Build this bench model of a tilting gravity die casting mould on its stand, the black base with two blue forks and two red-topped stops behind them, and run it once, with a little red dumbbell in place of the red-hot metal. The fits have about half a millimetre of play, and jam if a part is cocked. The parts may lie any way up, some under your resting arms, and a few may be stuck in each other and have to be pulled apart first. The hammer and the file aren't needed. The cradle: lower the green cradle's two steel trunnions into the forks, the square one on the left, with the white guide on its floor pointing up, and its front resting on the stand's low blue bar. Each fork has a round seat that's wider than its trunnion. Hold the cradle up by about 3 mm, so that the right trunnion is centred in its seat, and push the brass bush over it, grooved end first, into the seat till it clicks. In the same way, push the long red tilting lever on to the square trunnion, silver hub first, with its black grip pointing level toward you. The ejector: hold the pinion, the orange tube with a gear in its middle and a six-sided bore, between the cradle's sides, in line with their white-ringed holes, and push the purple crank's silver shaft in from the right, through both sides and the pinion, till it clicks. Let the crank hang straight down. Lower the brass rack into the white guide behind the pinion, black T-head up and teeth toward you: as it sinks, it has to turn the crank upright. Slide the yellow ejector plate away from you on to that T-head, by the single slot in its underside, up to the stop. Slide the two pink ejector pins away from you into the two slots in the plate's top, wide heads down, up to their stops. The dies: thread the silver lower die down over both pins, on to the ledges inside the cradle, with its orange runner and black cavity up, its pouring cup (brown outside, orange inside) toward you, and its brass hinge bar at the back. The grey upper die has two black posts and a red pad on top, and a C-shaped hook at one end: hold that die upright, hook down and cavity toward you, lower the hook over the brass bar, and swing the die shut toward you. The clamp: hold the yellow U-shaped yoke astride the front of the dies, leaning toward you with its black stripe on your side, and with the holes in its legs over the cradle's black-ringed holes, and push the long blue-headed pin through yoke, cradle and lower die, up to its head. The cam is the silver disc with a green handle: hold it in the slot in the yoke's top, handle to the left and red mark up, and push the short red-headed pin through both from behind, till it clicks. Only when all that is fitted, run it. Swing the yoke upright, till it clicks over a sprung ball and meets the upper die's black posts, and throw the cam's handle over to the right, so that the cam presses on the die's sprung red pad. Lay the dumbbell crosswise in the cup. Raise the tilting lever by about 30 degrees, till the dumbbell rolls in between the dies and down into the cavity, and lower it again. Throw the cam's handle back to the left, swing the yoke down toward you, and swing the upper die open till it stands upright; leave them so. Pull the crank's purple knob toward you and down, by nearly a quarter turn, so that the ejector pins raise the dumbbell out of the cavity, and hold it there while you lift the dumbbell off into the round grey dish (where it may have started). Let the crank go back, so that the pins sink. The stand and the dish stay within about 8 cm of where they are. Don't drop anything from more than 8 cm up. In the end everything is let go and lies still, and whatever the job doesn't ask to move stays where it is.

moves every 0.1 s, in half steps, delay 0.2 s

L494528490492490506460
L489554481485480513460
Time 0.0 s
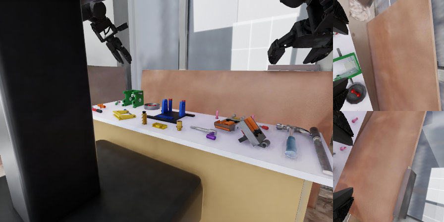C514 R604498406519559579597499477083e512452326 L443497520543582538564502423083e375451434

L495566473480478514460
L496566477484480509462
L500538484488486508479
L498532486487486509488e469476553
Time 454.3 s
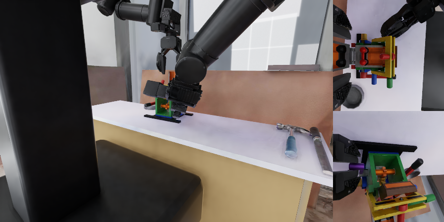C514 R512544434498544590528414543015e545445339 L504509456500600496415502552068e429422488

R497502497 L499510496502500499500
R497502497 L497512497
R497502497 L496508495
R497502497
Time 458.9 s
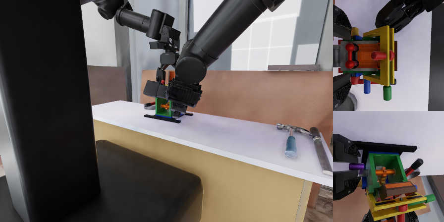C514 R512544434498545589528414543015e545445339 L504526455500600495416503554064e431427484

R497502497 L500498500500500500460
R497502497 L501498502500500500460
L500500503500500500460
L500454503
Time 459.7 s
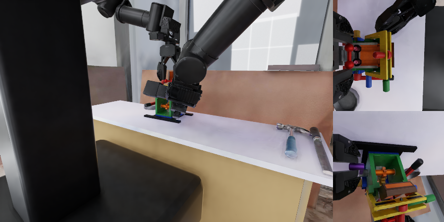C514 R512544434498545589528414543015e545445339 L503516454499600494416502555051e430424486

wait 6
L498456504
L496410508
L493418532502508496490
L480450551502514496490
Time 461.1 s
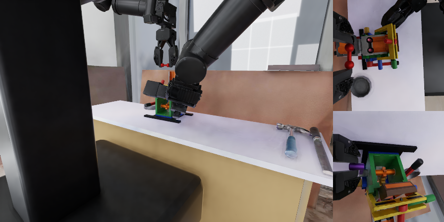C514 R512544434498545589528414543015e545445339 L498499464499600495422502563051e422414493

L464500565504516499490
L462500566503516500490
L460500568503516500490
L465510567504516499490
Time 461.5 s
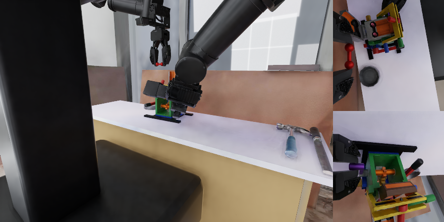C514 R512544434498545589528414543015e545445339 L490498476500600497431502572051e415409496

L465520564503516500490
L463524558503514500490e486504499
L472540545503510500490e490518495
L482560528500506500490
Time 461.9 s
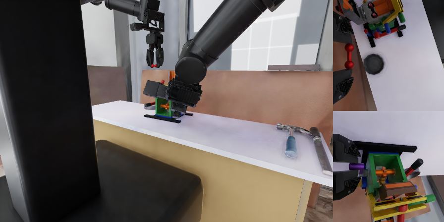C514 R512544434498545589528414543015e545445339 L483500489500600499440501580051e412407497

L487566519500506500490
L492568512
L494572502
L496576495
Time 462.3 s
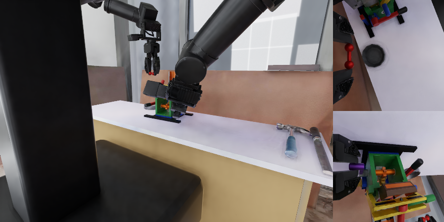C514 R512544434498545589528414543015e545445339 L480512496501600500444501583051e412411495

L497576497
L497574497
L497568497
L496546495
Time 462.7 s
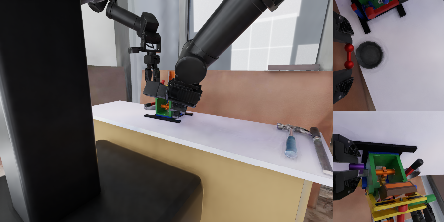C514 R512544434498545589528414543015e545445339 L480526496501600500444501583051e416417493

L499536496
L502536499
L499536496
L497530497
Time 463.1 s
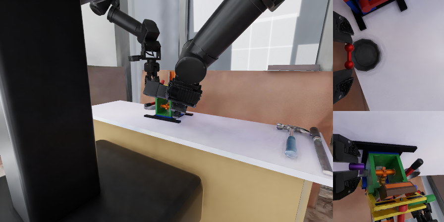C514 R512544434498545589528414543015e545445339 L479536496501600500444501583051e419421491

L499524498
L499518498
L500516497
L500514497
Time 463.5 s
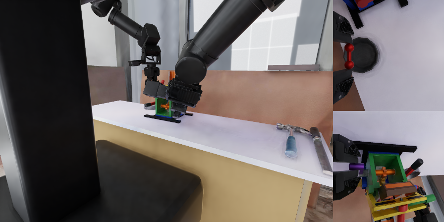C514 R512544434498545589528414543015e545445339 L479541496501600500444501583051e422423489

L500514497
L499514498
L499514498
L500508497
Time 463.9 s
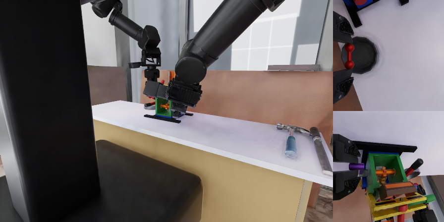C514 R512544434498545589528414543015e545445339 L479544496501600500444501583051e423424488

L500504497
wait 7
L500504500
L500510500
L499512498
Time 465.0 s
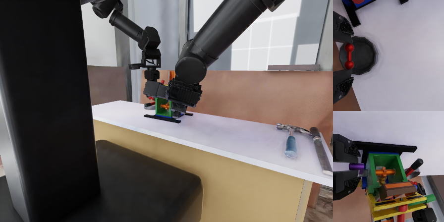C514 R512544434498545589528414543015e545445339 L479545496501600500444501583051e424425487

L499508498
L500508500
L500510500
L499512498498502501490
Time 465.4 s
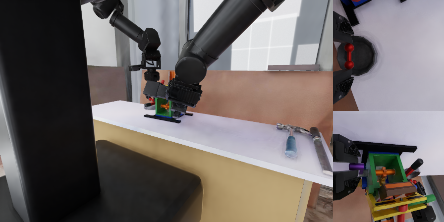C514 R512544434498545589528414543015e545445339 L479547496501600500444501583051e425426487

L499510498
L500508500
L497510500
L497512500
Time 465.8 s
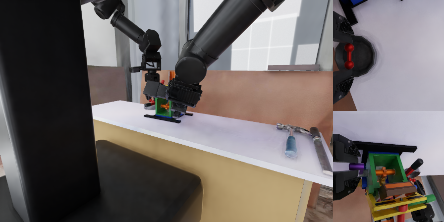C514 R512544434498545589528414543015e545445339 L479549496501600499445501583051e427426486

L500508500
L500506500
L500508500
L499512498
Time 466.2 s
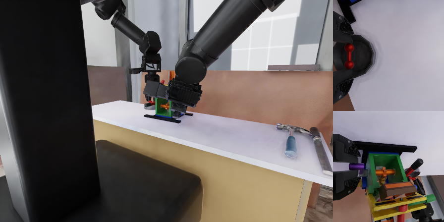C514 R512544434498545589528414543015e545445339 L479551496500600499445501584051e428427485

L499508498
hold
hold
hold
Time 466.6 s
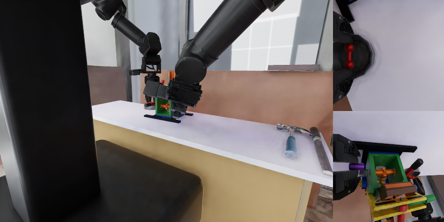C514 R512544434498545589528414543015e545445339 L479553495500600499445501584051e429428484

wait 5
L501500502500500500515
L501500502500500500515
L500498500500500500513
L502498499500500500506
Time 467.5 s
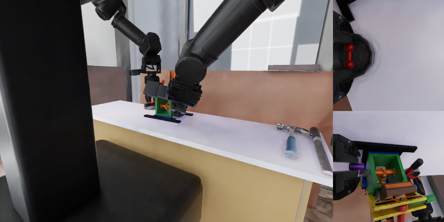C514 R512544434498545589528414543015e545445339 L479553496500600499445501583056e429428484

hold
hold
hold
hold
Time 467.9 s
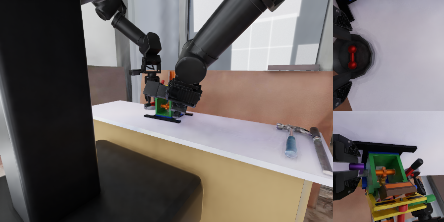C514 R512544434498545589528414543015e545445339 L479553495500600499445501583065e428427485

L500466500
L500434500
L505416503
L506416500
L504450502
L503484503
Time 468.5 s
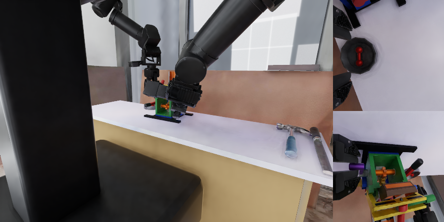C514 R512544434498545589528414543015e545445339 L479540495500600499445500583065e422423489

hold
hold
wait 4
R499494498487500509500
R499488498475500516500
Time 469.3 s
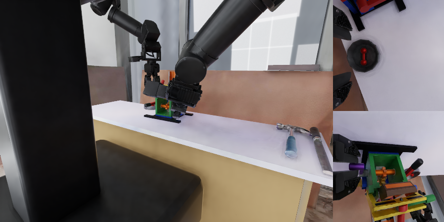C514 R512544434498545589528414543015e546444339 L479536495500600499445501583065e420421490

R506474510475500516500
R507472515475500516500
R509472516476500518500
R510472521476500518500
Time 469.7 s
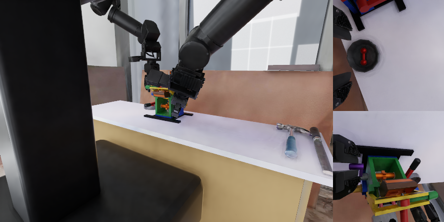C514 R511544432492561579537428559014e551440338 L479536495500600499445501583065e420421490

R512472524476500518500
R514472525476500515500
R516472528476500515500
R517474533477502517500
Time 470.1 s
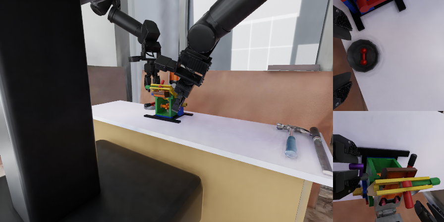C514 R511541432481575563546450573014e558434339 L479536495500600499445501583065e420421490

R520474536479502515500
R523476536478502514500
R522478539478502514500
R525480542478502514500
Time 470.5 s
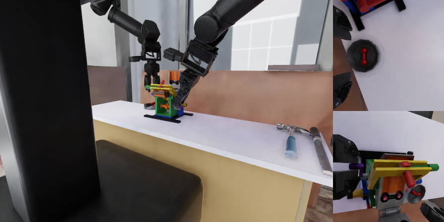C514 R512539433470584545551474582014e561432344 L479536495500600499445501583065e420421490

R524484537491502505500
R525486539495502504500e497506521
R524488537488502508500
R525490539488504508500
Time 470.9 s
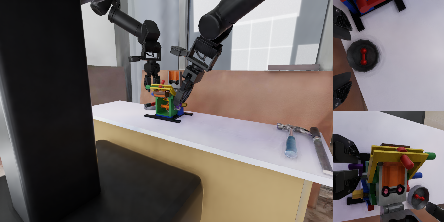C514 R512537435461587531553494585014e562432350 L479536495500600499445501583065e420421490

R527490540488502508500
R527490540487502509500
R528492539490504506500
R527492538
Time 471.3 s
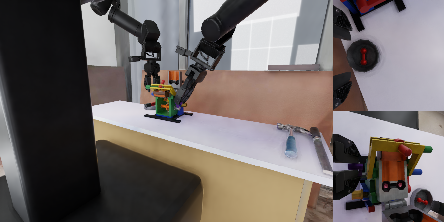C514 R513537436452586518552512585015e562434356 L479536495500600499445501583065e420421490

R524494532505502496500
R522494526506502495500
R522494526506504495500
R521494524506504495500
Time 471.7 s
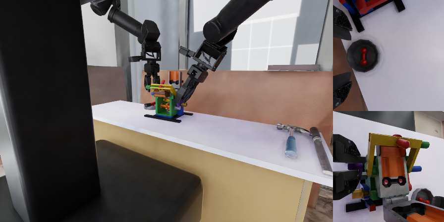C514 R513537438449585513551518584015e561435360 L479536495500600499445501583065e420421490

R521494524506502495500
R521494524506502495500
R521494524506502495500
R517496520505502496500
R513498515
R510498512
R509498508503502497500
R505500503500502500500
R503500500
R504500502
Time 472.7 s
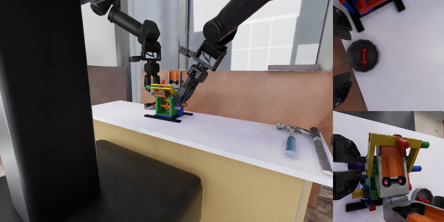C514 R513537438449585513552518584015e561435360 L479536495500600499445501583065e420421490

R505498506
R506498508
R506498508
R506498508
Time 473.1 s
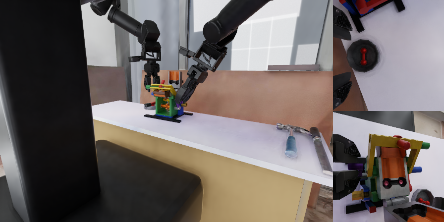C514 R513537437449585513552519583014e561435360 L479536495500600499445501583065e420421490

R506498508
R506498508
R506498508
R505498506
R505498506502500499534
R505498506502500499534
R503498503500500500526
R503498503500500500510
hold
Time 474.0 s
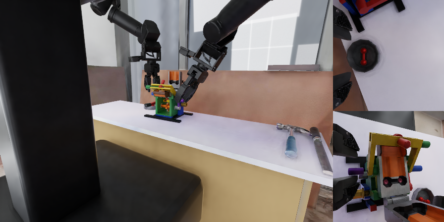C514 R514537438449585514552518583042e561435360 L479536495500600499445501583065e420421490

hold
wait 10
R519468494
R536436490
R552422493
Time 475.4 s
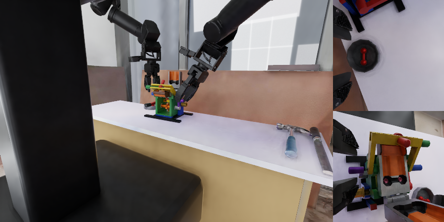C514 R514536437449585513552518583047e562434359 L479536495500600499445501583065e420421490

R546420492
R527452495
R510486499
R499500496
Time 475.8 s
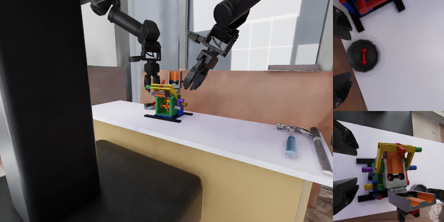C514 R523522436449585513552518583047e567426354 L479536495500600499445501583065e420421490

R499502496
R499502496
R499502496
R499502496
R499502496
R499502496
R500502497
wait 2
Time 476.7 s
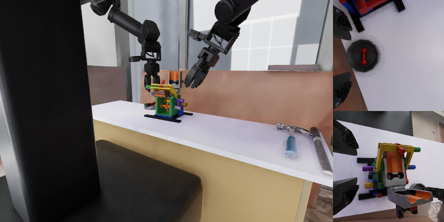C514 R523520436449585514552518583047e568425354 L479536495500600499445501583065e420421490

hold
hold
hold
hold
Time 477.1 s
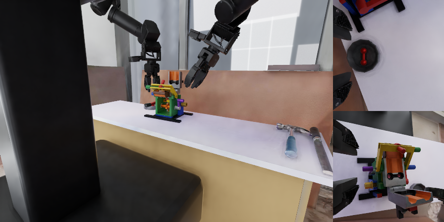C514 R523520436449585514552518583047e568425354 L479536495500600499445501583065e420421490

hold
hold
hold
hold
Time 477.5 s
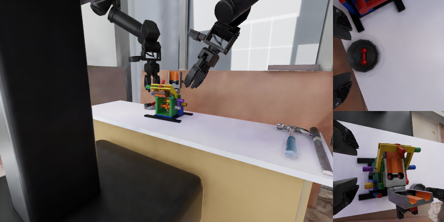C514 R523521436449585514552518583047e568425354 L479536495500600499445501583065e420421490

done
